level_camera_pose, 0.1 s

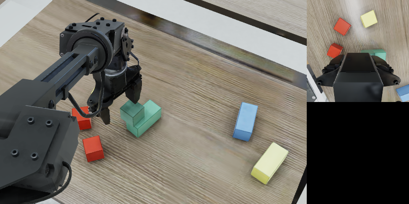R -57 507 362, -1 100 2, 71 -1 70, 50. Camera 589, 0 81 59, 100 0 0
R486627341499600502571499570050

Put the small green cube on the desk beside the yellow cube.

R488626342499600501568499573051
